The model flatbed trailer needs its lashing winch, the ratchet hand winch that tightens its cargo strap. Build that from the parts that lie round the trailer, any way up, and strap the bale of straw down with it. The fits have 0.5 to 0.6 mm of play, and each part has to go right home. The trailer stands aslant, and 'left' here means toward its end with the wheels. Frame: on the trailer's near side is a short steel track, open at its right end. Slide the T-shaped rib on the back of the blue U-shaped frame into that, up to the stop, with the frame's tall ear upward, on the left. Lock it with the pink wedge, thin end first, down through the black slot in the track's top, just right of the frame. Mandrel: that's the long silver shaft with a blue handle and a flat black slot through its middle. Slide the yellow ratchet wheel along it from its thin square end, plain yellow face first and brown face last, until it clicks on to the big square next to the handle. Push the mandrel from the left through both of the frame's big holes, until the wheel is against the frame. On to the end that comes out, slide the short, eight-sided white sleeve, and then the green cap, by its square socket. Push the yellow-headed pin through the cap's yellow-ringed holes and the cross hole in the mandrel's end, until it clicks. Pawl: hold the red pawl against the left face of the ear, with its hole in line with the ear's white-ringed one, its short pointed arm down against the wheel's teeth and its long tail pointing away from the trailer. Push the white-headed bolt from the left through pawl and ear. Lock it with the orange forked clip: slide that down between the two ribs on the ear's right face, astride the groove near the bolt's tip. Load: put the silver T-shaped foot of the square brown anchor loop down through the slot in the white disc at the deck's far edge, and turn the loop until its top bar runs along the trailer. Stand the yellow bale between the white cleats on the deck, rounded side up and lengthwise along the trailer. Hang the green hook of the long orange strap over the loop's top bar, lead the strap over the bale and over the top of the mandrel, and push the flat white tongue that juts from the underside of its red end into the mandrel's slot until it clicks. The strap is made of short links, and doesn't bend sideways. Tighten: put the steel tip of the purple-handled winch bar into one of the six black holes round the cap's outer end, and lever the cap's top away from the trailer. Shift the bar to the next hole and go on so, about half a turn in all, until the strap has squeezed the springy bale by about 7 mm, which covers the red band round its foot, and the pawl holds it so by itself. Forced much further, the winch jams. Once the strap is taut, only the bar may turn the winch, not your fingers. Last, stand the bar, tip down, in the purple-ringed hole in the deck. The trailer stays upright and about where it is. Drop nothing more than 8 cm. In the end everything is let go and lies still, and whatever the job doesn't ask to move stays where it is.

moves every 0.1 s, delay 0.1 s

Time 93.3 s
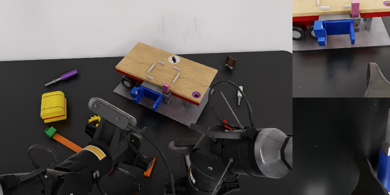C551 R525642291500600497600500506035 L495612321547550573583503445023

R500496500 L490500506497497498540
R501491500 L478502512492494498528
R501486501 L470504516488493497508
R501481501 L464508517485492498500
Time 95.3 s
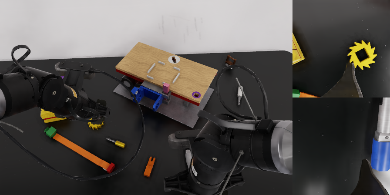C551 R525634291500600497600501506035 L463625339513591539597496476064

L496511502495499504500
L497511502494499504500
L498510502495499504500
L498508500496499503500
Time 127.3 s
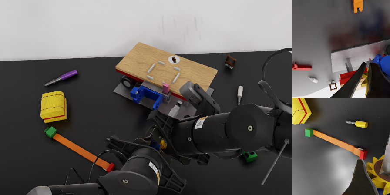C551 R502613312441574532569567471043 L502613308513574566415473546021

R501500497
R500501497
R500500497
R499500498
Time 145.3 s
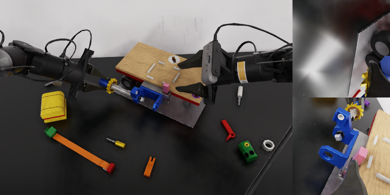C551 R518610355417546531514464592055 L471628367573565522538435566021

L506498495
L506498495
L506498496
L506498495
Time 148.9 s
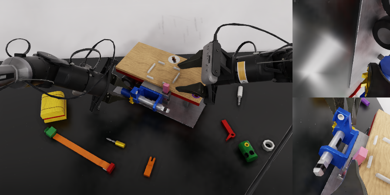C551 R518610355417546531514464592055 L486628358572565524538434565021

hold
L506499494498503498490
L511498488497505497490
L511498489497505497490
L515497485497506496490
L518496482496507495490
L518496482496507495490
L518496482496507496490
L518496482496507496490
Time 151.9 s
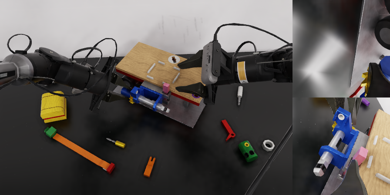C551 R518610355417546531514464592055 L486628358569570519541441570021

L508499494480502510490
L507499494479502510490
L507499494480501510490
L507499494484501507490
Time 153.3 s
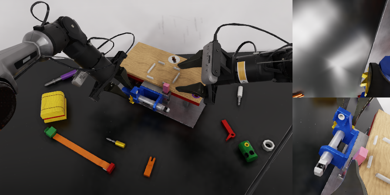C551 R518610355417546531514464592055 L486628357556583495549472583021

R499490493504501498480 L507498496
R500481483509502495490 L507498496
R501476476513503492500 L507499496
R504475470517504490500 L507498496
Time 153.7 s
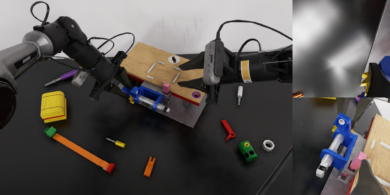C551 R519604350419547535514457589036 L486628357556583495549472583021

R508476467519505488500 L507498496
R513482466519506486500 L507498496
R517487467519507485500 L507498496
R521495468518507484500 L507499496
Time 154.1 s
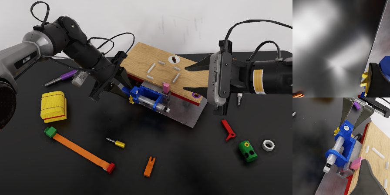C551 R522595338428549549510437577036 L486628357556583495549472583021

R525500470517507483500 L507499496
R529507473515508482500 L507498496
R531511475514508480500 L507498496
R533517479511508479500 L507498496
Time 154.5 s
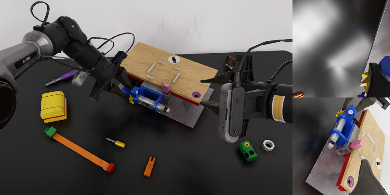C551 R530595328441551563500422563036 L486628357556583495549472583021

R535520481510507478500 L507498496
R536524485508507477500 L507498496
R537526487506506476500 L507498496
R536527491504506475500 L507498496
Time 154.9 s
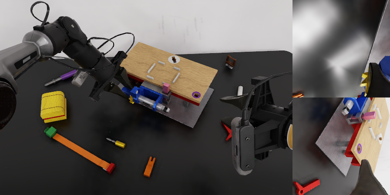C551 R540601322457556571484418555036 L486628357556583495549472583021

R536527493503506475500 L507498496
R534526494501504473500 L507498496
R533526495500504473500 L507498496
R531526496497503473500 L507498496
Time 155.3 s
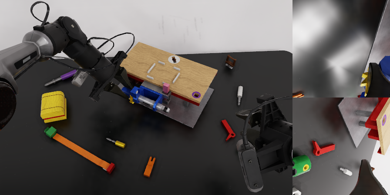C551 R550608320476563574465423554036 L486628357556583495549472583021

R531526497496504474500 L507498496
R529526497494502473500 L507498496
R527526497493502473500 L507498496
R525524497493501473500 L507499496
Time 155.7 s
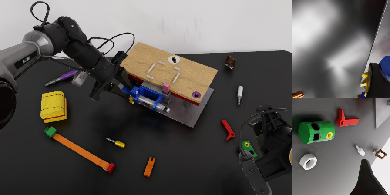C551 R558615319495569572447437557036 L486628357556583495549472583021

R523521499493501473500 L507499496
R521517501493501474500 L507498496
R520515501493501474500 L507498496
R518514501492500475500 L507498496
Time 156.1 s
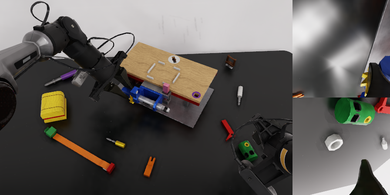C551 R564621318515574566433458561036 L486628357556583495549472583021

R516513501492500477500 L507498496
R511509500494500483500 L507499496
R509508500495500485500 L507499496
R508508500495500485500 L507498496
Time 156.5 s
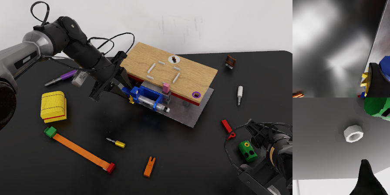C551 R567624318528574561426476563036 L486628357556583495549472583021

R508507501495500485500 L507498496
R508507501495499485500 L507498496
R507507501495499484500 L507498496
R506506501495499487500 L507498496
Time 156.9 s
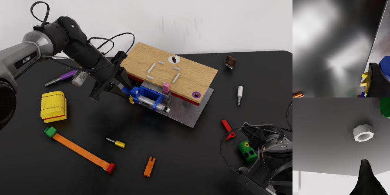C551 R569627319537573558423490563036 L486628357556583495549472583021

R505505501496500489500 L507499496
R505504500497500491500 L507498496
R504503500498500493500 L507498496
R504502500499501494500 L507498496
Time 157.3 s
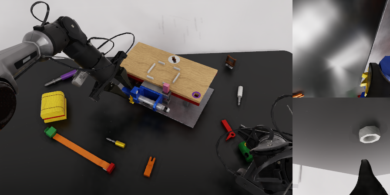C551 R569628319542572556422497562036 L486628357556583495549472583021

R503501500499501496500 L507498496
R503500500499501496500 L507498496
R503500500499500496500 L507499496
R503500499499500497500 L507498496
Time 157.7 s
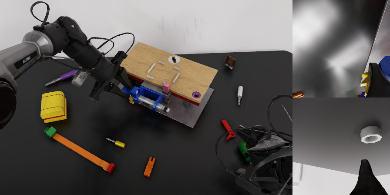C551 R570628319544571555422499563036 L486628357556583495549472583021

R502500499 L507498496
L507498496
L507498496
L507498496
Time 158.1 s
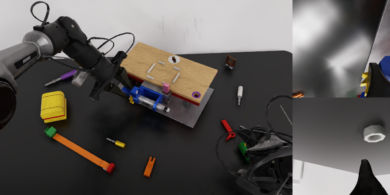C551 R570628319545570555422501563036 L486628357556583495549472583021

L507498496
R501503502 L507498496
R503506504 L507499496
R505512508501500500500 L507498496
R506517511 L507498496
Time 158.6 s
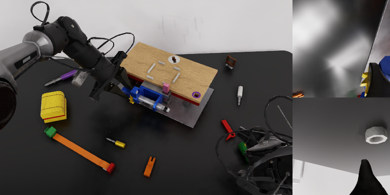C551 R571630319546570555422502563036 L486628357556583495549472583021

R504514508 L507498496
R504513505 L507498496
R505513504 L507498496
R506513503 L507498496
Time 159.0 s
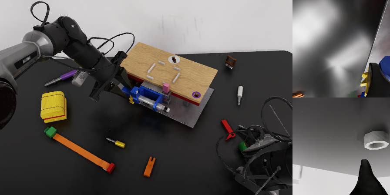C551 R572633323546569556422501563036 L486628357556583495549472583021

R506513503 L507498496
R505512502 L507498496
R504512502 L507498496
R503509500 L507498496
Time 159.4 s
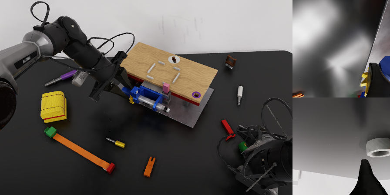C551 R574636324546569556422501563036 L486628357556583495549472583021

R504509500 L507498496
R504510500 L507498496
R504509499 L507498496
R503507498 L507498496
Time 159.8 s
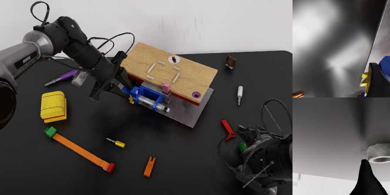C551 R574638325546569556422501562036 L486628357556583495549472583021

R503506498 L507498496
R502506498 L507498496
R502505497 L507498496
R502504497 L507498496
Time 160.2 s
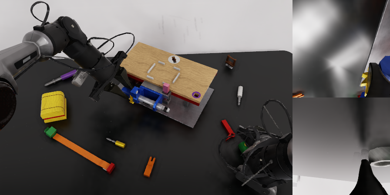C551 R575639326546569556422501562036 L486628357556583495549472583021

R502504497 L507498496
R502504497 L507498496
R501503497 L507498496
R501502498499500500463 L507498496
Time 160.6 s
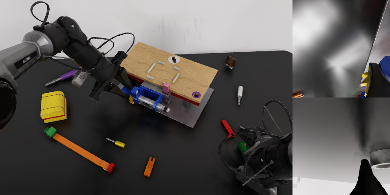C551 R575639325545570556422501562036 L486628357556583495549472583021

R500501499500500500463 L507498496
R500500499500500500476 L507499496
R500500499500500500476 L507498496
R500500500500500500476 L507498496
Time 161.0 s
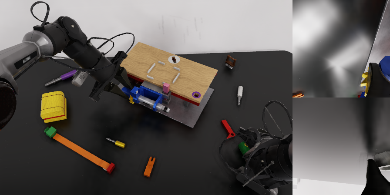C551 R575639325545570556422501562024 L486628357556583495549472583021

L507498496
L507498496
L507498496
L507499496
L507498496
L507498496
L507498496
L507498496
R500497500 L507498496
R500493500 L507498496
R501485496501501502490 L507498496
R500477494502501505490 L507498496
R500474487504503510490 L507498496
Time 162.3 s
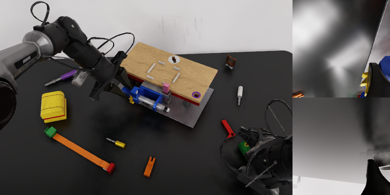C551 R575636324544570556422499563024 L486628357556583495549472583021

R500474482506504514490 L507498496
R500479477507505519490 L507498496
R498483475507505521490 L507498496
R496487475507505523490 L507498496
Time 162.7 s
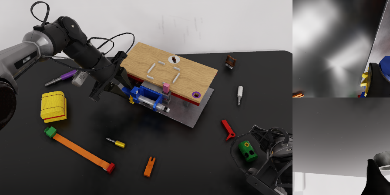C551 R576629317534573559426482565024 L486628357556583495549472583021

R494490476507506524490 L507499496
R492492478506506525490 L507498496
R490494480506506525490 L507498496
R487495482505506525490 L507498496
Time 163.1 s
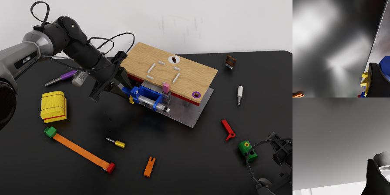C551 R574627309519576562437461567024 L486628357556583495549472583021

R485495484504506525490 L507498496
R483495486504506526490 L507498496
R481495488503506526490 L507498496
R479494490502506526490 L507498496
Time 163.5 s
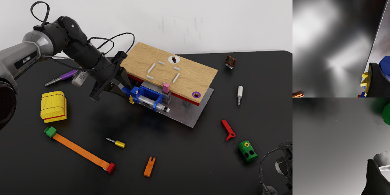C551 R571626303504576564454444569024 L486628357556583495549472583021

R476493492502505527490 L507498496
R473491495501506527490 L507498496
R471489498500505526490 L507498496
R469487502499506526490 L507498496
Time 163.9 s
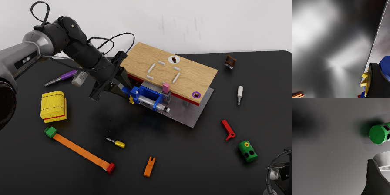C551 R564625301488575565474435571024 L486628357556583495549472583021

R467485505498506527490 L507498496
R464482510497506527490 L507498496
R461478515497507527490 L507498496
R459477522495507526490 L507498496
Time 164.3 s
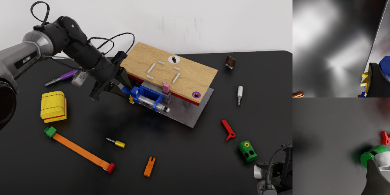C551 R554623302473573563497434575024 L486628357555583495549472583021

R458478525494507525490 L507498496
R457480530493507524490 L507498496
R458482532492507523490 L507498496
R466485527494505518490 L507498496
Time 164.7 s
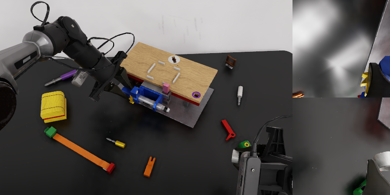C551 R543620309462571560519443580024 L486628357555583495549472583021

R469490529494504516490 L507498496
R468493532494504515490 L507498496
R469494533494504515490 L507498496
R469498535494505514490 L507498496
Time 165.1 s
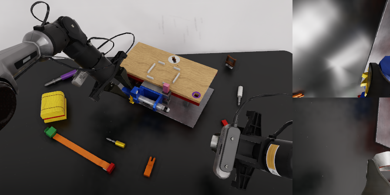C551 R534620318456570555530454583024 L486628357555583495549472583021

R470501537494506514490 L507498496
R472503537494506513490 L507498496
R475504535495506512490 L507498496
R478504531496505511490 L507499496
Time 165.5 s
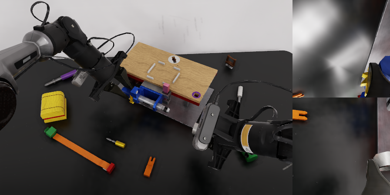C551 R527624328451570552540465585024 L486628357555583495549472583021

R481504527497505509490 L507498496
R483502524498504508490 L507498496
R487497519500503506490 L507498496
R487495516501502506490 L507499496
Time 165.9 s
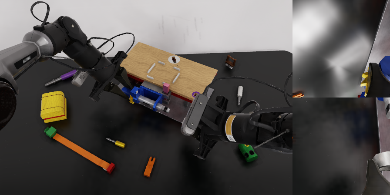C551 R523629333450571550545472585024 L486628357555583495549472583021

R488494514501501505490 L507499496
R487494513501501505490 L507498496
R487494513501501504490 L507498496
R487494512502500504490 L507498496
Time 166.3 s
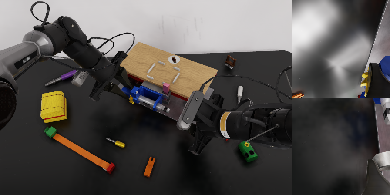C551 R521630336450570550547474584024 L486628357555583495549473583021

R488494510502500504490 L507498496
R488493509502500504490 L507498496
R487491509502500503490 L507499496
R488490508503499503490 L507498496
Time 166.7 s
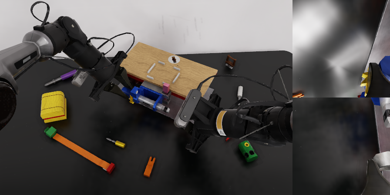C551 R520631337449570550548475584024 L486628357555583495549473583021

R491490507503499503490 L507498496
R493491506502500502490 L507498496
R493491506502500502490 L507498496
R493491506502500502490 L507499496
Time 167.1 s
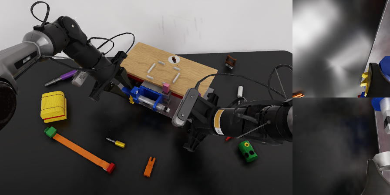C551 R519631338449570550549475584024 L486628357555583495549473583021

R494492505502500502490 L507498496
R496494504 L507498496
R497496502 L507498496
R498497502 L507498496
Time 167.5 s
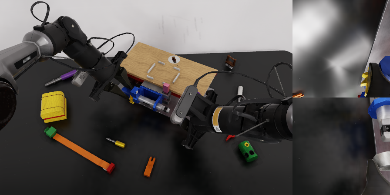C551 R518629339448569551548474584024 L486628357555583495549473583021

R499498501 L507498496
L507498496
L507498496
L507498496
R498499501 L507498496
R496498502 L507498496
R495498503 L507498496
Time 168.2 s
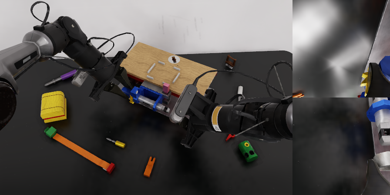C551 R517629340448568551549474583024 L486628357555583495549473583021

R495499503 L507499496
R498502502 L507498496
R500503500 L507498496
R501504499 L507498496
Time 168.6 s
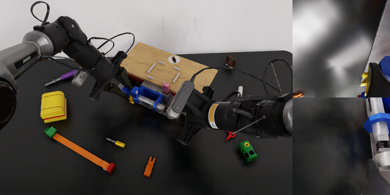C551 R516627341447567552550475583024 L486628357555583495549473583021

R502504499 L507498496
R502504499 L507498496
R502504499 L507498496
R501503500 L507498496
R501502500 L507499496
L507498496
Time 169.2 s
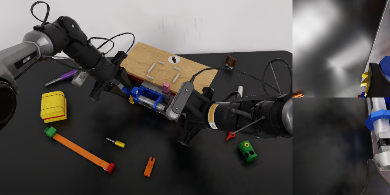C551 R516628340448568551549475583024 L486628357555583495549473583021

L507498496
L507498496
R499500501 L507498496
L507499496
R497500502 L507498496
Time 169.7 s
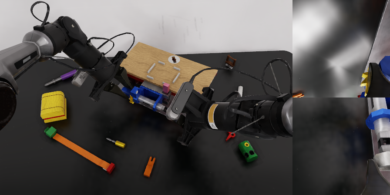C551 R516628341448568551549474583024 L486628357555583495549473583021

R496500502 L507498496
R495500502 L507498496
R495500503 L507498496
R494500503 L507498496
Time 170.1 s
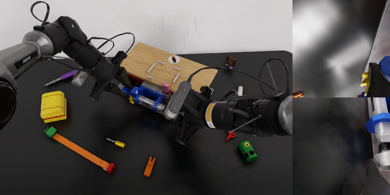C551 R514628341448568551549474583024 L486628357555583495549473583021

R492499504 L507498496
R494499503 L507499496
R494499503500499500490 L507498496
R493499503 L507498496
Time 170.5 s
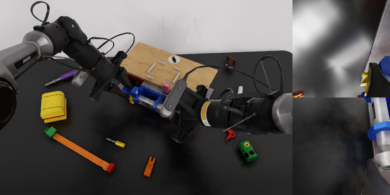C551 R512628342448568551549475583024 L486628357555583495549473583021

R493499503 L507499496
R493499503 L507499496
R493499504 L507498496
R493499504 L507498496
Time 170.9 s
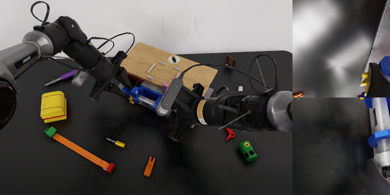C551 R510628344448568551548474584024 L486628357555583495549473583021

R493499503 L507498496
R493499503 L507498496
R495498502 L507499496
R497499501 L507498496
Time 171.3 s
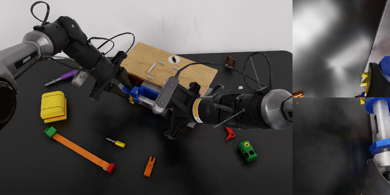C551 R509629345448568551548474584024 L486628357555583495549473583021

R498499500 L507498496
R498499500 L507498496
L507498496
L507499496
L507498496
L507498496
R499499500501500501514 L507498496
R499499500501500501510 L507498496
